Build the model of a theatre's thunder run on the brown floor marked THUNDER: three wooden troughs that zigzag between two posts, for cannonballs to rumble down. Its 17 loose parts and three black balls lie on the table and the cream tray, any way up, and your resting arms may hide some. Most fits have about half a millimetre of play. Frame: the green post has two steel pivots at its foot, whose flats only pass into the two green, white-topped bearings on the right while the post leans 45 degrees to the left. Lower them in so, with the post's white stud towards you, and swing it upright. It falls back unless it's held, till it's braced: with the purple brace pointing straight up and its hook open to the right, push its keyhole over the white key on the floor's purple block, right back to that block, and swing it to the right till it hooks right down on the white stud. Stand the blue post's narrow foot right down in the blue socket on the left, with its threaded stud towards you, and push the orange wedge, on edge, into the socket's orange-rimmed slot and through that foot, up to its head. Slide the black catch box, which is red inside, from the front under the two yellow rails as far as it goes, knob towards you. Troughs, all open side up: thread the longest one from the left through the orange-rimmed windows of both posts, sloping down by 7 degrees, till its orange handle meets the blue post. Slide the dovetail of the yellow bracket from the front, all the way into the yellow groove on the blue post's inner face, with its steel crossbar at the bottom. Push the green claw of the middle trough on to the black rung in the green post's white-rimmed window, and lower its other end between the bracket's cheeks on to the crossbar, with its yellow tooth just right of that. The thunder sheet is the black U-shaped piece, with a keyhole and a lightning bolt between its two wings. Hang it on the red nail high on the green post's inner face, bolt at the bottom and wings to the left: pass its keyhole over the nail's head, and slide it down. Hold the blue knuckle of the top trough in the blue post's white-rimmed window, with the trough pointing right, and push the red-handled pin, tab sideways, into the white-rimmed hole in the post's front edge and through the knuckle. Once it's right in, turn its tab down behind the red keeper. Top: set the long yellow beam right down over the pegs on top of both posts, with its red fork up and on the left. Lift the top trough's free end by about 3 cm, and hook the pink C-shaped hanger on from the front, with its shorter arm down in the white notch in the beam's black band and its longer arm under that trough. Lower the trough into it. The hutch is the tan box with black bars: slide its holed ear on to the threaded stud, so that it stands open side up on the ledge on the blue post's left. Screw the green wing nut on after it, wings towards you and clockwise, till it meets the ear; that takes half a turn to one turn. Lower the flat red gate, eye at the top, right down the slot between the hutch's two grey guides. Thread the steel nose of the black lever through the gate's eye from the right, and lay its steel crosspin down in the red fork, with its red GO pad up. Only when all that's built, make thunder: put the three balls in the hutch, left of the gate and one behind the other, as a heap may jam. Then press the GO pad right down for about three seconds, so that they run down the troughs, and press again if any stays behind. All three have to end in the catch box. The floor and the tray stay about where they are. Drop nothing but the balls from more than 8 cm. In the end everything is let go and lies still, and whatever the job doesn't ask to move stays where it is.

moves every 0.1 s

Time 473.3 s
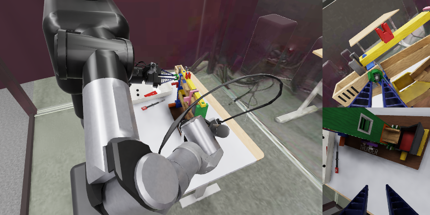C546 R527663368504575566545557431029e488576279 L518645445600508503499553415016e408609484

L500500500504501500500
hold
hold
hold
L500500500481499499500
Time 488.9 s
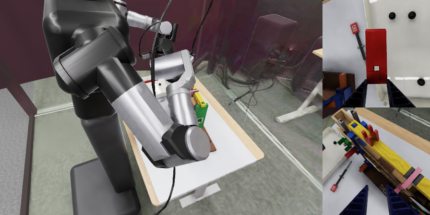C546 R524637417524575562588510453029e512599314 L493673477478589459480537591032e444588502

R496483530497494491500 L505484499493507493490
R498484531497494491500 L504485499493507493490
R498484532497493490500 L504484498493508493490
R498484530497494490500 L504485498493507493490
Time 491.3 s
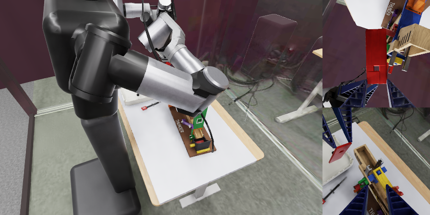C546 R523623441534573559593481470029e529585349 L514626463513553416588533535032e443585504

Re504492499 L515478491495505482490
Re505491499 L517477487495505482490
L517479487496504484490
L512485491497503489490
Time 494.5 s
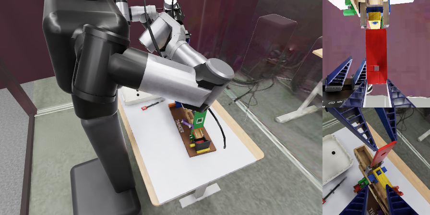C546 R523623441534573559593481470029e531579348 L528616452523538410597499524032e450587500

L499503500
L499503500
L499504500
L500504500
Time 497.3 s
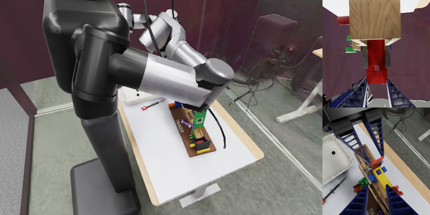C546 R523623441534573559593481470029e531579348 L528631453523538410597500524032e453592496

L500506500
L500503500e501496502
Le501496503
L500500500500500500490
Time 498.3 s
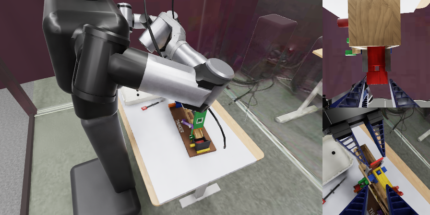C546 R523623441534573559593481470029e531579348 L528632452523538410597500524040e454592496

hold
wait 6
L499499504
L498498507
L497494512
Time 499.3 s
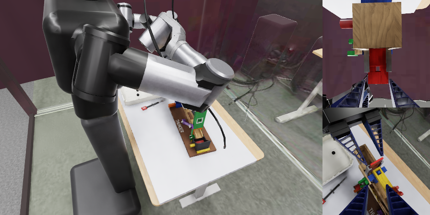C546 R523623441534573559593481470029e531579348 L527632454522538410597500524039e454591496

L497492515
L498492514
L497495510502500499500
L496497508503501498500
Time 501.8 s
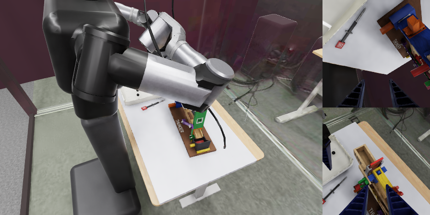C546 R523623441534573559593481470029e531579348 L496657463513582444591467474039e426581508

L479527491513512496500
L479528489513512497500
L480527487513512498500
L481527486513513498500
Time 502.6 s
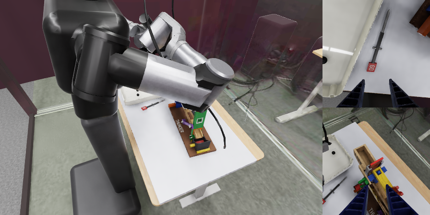C546 R523623441534573559593481470029e531579348 L482680454505597477571481433039e429589504

L486523482511513501500
L488519483509512501500
L492514487508509501500
L494511489506507501500
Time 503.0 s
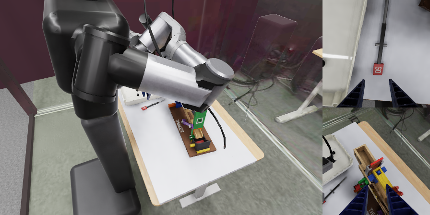C546 R523623441534573559593481470029e531579348 L478687449501599490561491421039e434596499

L495509491505506501500
L495508494504505501500
L496507495503504501500
L497506496503503501500
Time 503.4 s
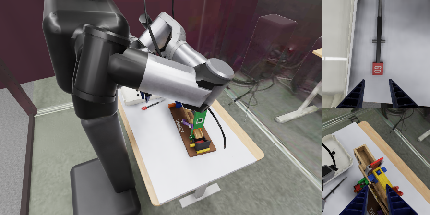C546 R523623441534573559593481470029e531579348 L476690446500600495555496417039e437600496

L498505497502502501500
L498504497502503501500
L498505497503503501500
L498504496503503500500
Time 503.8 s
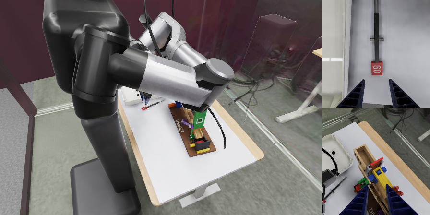C546 R523623441534573559593481470029e531579348 L475692445499600498552499415039e438601494

L498503498
L499501499
hold
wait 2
L499508500
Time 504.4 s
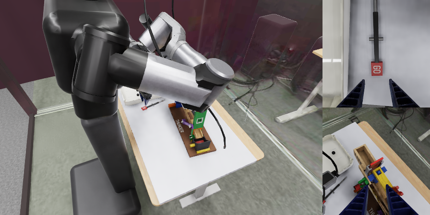C546 R523623441534573559593481470029e531579348 L475693445499600499551500414039e439602493

L499514500
L498515499
L498513499
L498511500
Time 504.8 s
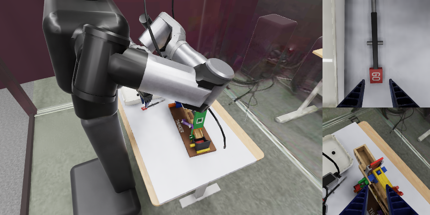C546 R523623441534573559593481470029e531579348 L476698444499600500551500414039e439604491

L498509500
L498508500
L498508500
L498508500
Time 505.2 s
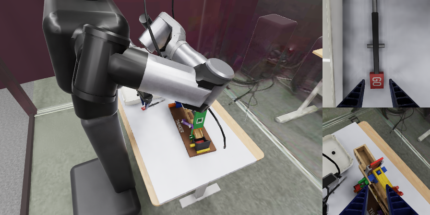C546 R523623441534573559593481470029e531579348 L475701445499600500551500414039e439605490

L498507499
L498504500
L498502500
L498501500
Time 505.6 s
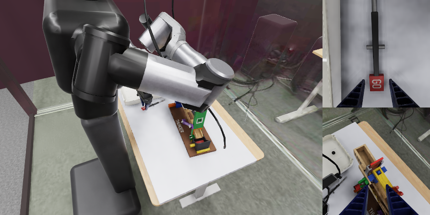C546 R523623441534573559593481470029e531579348 L475702444499600500551500414039e439605490

L498501500
hold
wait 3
L500501500500500501460
L500500500500500501460
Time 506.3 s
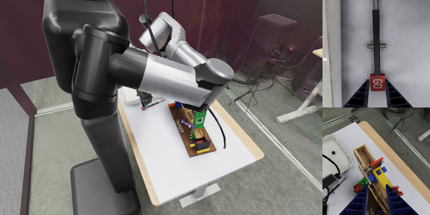C546 R523623441534573559593481470029e531579348 L475703444498600500551500414024e438606490

L501500500499500500474
L501499500500500500479
L501499501500499500479
L501499500500499500479
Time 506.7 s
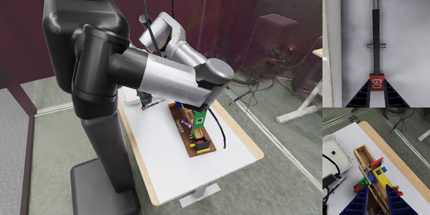C546 R523623441534573559593481470029e531580348 L475703444498600499551500414021e438605490

hold
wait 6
R499505496502500500500 L500497500
R499510493504501500500 L500494500
R498521484507502500500 L501486501
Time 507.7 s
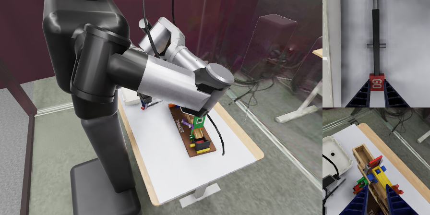C546 R523625440536569563593482468029e530582344 L474701444498600499552500414021e438605490

R498527479511502499500 L501481502
R496522482506501500500 L502486502
R496522481508502501500 L503481506
R501521480515503499500 L504472510500499500490
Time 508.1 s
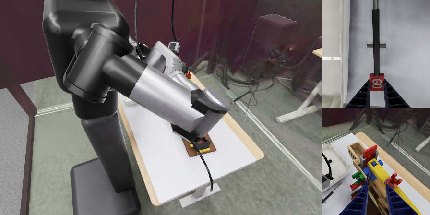C546 R524632434540557572591485462029e525590328 L474693445497600499552500415021e438602493

R496524479508502501500 L506479508
R494518487507501501500 L507479508499497499490
R496512493512502500500 L508472511499494499490
R496520488510503501500 L512471513499494498490
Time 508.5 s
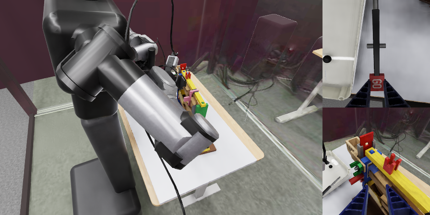C546 R523638429542545579590491458029e515596314 L477683449498600497557499418021e438597498

R493517493509502501500 L513471507498494499490
R491515496508501500500 L515468506498491499490
R489515498508501500500e468518486 L518468505498491498490
R491512499506501501500e474515491 L518469503498491499490
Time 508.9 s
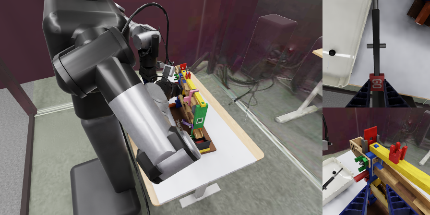C546 R519643428543534584590495456029e504602308 L482671450499600493567496426021e439591501

R495509499504502501500 L520468500498489499490
R497505501503501500500 L521469500497489499490
R497504500 L520470498497489499490
L521470498498488499490
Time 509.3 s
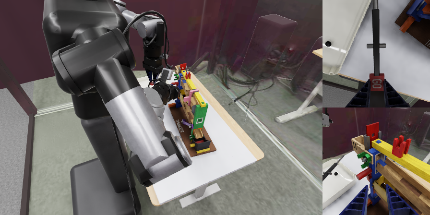C546 R518645428544531584589497455029e500604307 L490658449501599489578493438021e444588502

L521472496497489499490
L522472494496489500490e517484502
L523472493496488500490e519482502
L522474495498489500490
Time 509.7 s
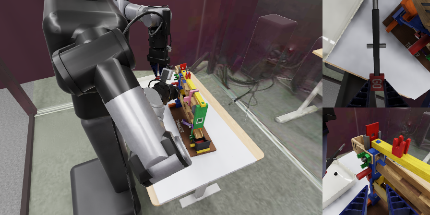C546 R518645428544531584589497455029e500604306 L497647446502599484588490453021e450583503

L521475493497489500490
L523473490496488500490
L521476492497489501490e517485498
L522477490497489501490e518483498
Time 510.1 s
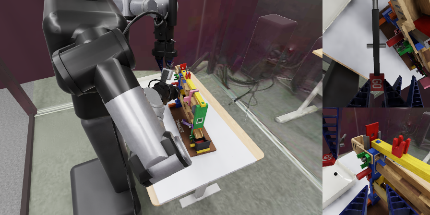C546 R518645428544531584589497455029e500604306 L505637442504598479594490469021e456579501

L524477490496487501490
L521479490496489501490
L522479489496489501490
L524478486496487502490e518485493
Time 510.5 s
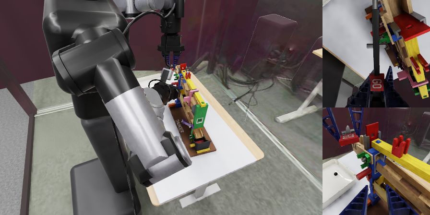C546 R518645428544531584589497455029e500604306 L514628437505596474599491486021e463575499

L521481488496489501490e516484495
L522484487497490501490
L524484483496488503490
L521486485496490502490
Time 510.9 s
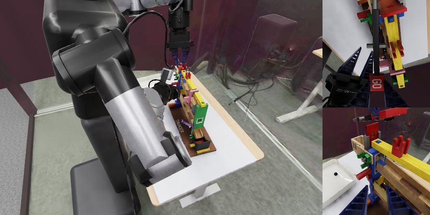C546 R518645428544531584589497455029e500604306 L522621431507595470600494503021e470571495

L522491485496489502490
L524493480496488503490e517493486
L523495481496491502490e516492487
L518500486498493501490
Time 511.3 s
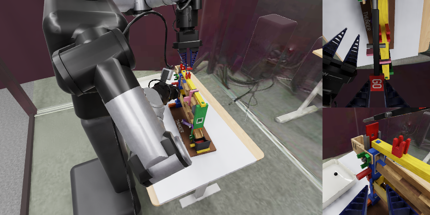C546 R518645428544531584589497455029e500604306 L531618423508594466598498518021e476569490

L513505488498494501490
L511506489499496501490
L509505491499497501490
L508503492499498501490
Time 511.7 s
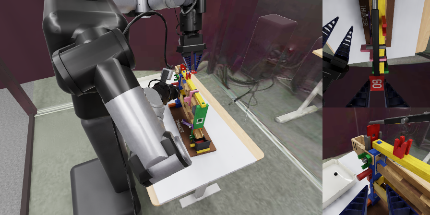C546 R518645428544531584589497455029e500604306 L535620419509593464597500523022e479570486

L506503495
L505504496500498500490
L504505496
L504506496
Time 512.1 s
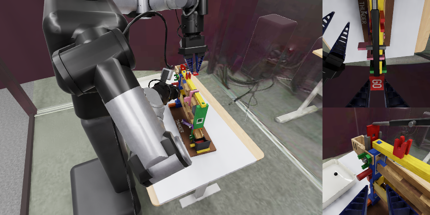C546 R518645428544531584589497455029e500604306 L536621417509593464597500525022e480570485

L504506496
L503505497499499500490
L502502499
hold
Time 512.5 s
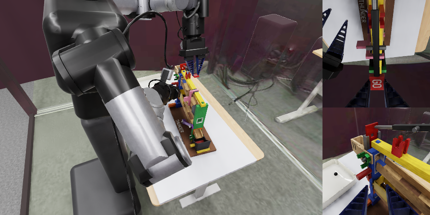C546 R518645428544531584589497455029e500604306 L537622416509593463597501525022e480571484

hold
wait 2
L501501501499500500490
L501501501497500499490
L500501501495500499490
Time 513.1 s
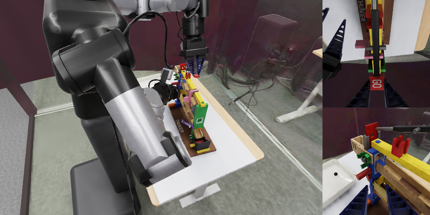C546 R518645428544531584589497455029e500604306 L537623416510591461597500525022e479572485

L499500501494501499490
L499500500494501499490
L500500500495500499490
L499500500
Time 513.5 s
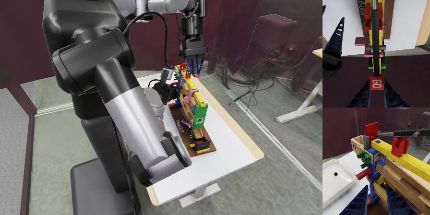C546 R518645428544531584589497455029e500604306 L537623416511588454597501525022e477574487

hold
hold
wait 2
L500501502
L499501503
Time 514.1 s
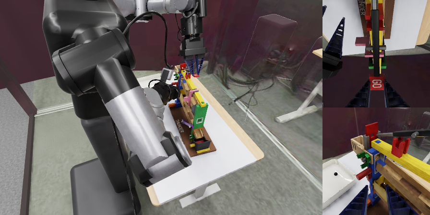C546 R518645428544531584589497455029e500604306 L537623417511588454597501524022e476575487

L499502505
L498502506
L498502506
L499502505
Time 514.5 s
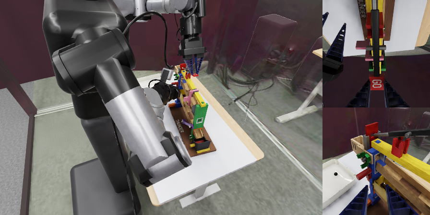C546 R518645428544531584589497455029e500604306 L537624419511588454597501525022e475575489

L499502505
L498502505
L498502505
L499502505
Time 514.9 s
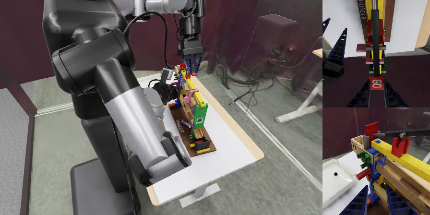C546 R518645428544531584589497455029e500604306 L536625421511588454597501524022e474575490

L499503504502500500490
L500504502
L499505501503500501490
L500505500504500501490
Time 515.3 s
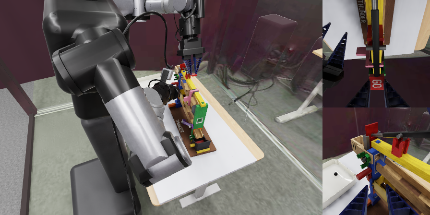C546 R518645428544531584589497455029e500604306 L536626422511589456597501525022e474575490

L500503499
hold
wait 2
L500501500
L500502499501500501490
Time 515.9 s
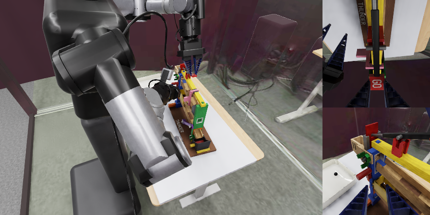C546 R518645428544531584589497455029e500604306 L536627422510590458597501525022e475575489

L500503499503500502490
L500504499504500502490
L501505499504500501490
L501505500503500501490
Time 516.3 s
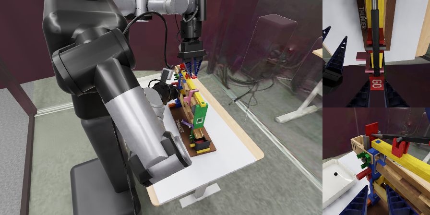C546 R518645428544531584589497455029e500604306 L536628421508592463597501525022e477574487

L500505500503501501490
L500505500504500501490
L500505499504500501490
L500505499504500501490
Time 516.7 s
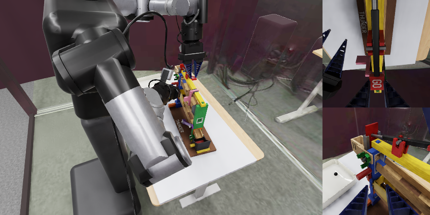C546 R518645428544531584589497455029e500604306 L536630421507594467597501525022e479573485

L500505500504500501490
L500505500504500501490
L500505500504500501490
L500505500504500501490
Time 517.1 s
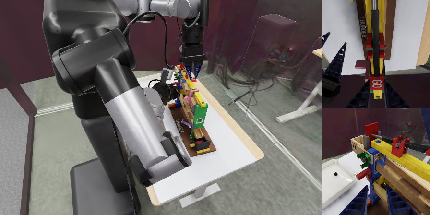C546 R518645428544531584589497455029e500604306 L536632421506596473597501525022e480573483

L500504500503500501490
L500503500503500501490
L500502500
hold
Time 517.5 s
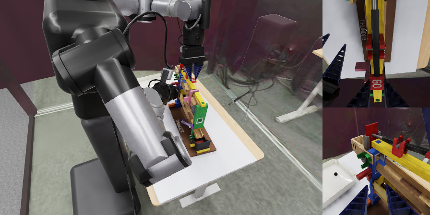C546 R518645428544531584589497455029e500604306 L536633421505597476597501525022e482572481

hold
hold
L500501501500500500514
L500501501500500500508
L500501500500500500506
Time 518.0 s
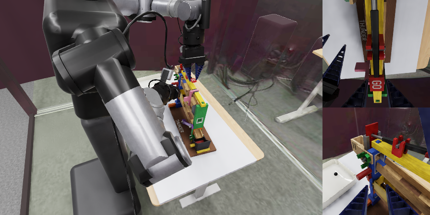C546 R518645428544531584589497455029e500604306 L536633421505597476597501525030e482572481

hold
hold
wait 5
R500503501500501502471 L500494501
R501506501500502504471 L499489503
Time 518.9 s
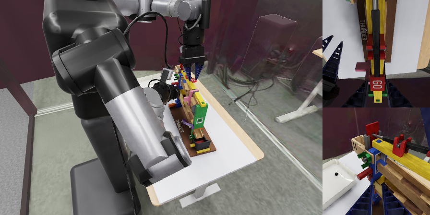C546 R518646428544532584589499454008e500605307 L536632421505597476597502525029e482572481

R503512502500504508483 L500482505
R504517502499506511500 L500478506
R504522503499507513500 L500479505
R505525504499508514500 L500483505
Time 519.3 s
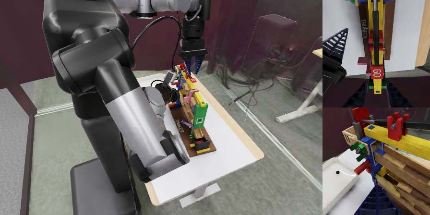C546 R518654429544540580583514447000e499607310 L536626423505597476597502525029e482569483

R504528505499509515500 L500490503
R504528505499510515500 L501495502
R502529505499510514500 L500498501
R501530505499510514500 L500498501e500492502
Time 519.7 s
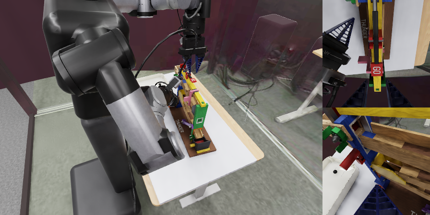C546 R519665432545551574570531436000e496612317 L536624423505597476597502525029e482568483

R498533505499511515500 L500498501e500491502
R497534505499512514500e480516518 L501498502
R493534507498512514500e475516520
R490535507498512514500
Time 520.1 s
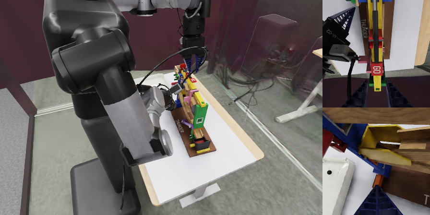C546 R516678435545561566551543426000e489618325 L536624423505597476597501525029e482566483

R495521504499507507500
R492521503499507507500
R489524507499509509500
R488523507499508508500
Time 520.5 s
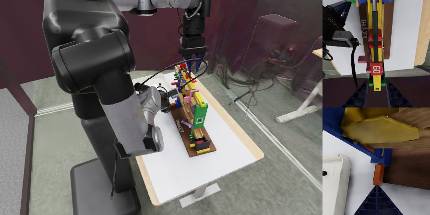C546 R512687438544566560537548420000e483621332 L536624423505597476597501525029e482566483

R492519504499506506500
R492515504499505505500
R492512504499504504500
R494510502499504503500
